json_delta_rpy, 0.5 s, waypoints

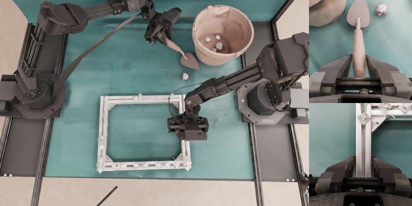R -166 -138 22, -52 -2 -85, -4 100 0, 30. L 248 -62 78, -31 -48 -82, -83 55 -1, 27. Camera -302 -6 895, 31 -1 -95, 2 -100 1

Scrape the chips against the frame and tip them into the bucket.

{"right": {"position": {"x": -0.9, "y": 0.3, "z": 0.2}, "rotation": {"roll": 0.0, "pitch": -0.1, "yaw": 0.1}, "grip": 0.00}, "left": {"position": {"x": -5.2, "y": -4.2, "z": -8.4}, "rotation": {"roll": -0.4, "pitch": 0.3, "yaw": -0.8}, "grip": 0.24}}
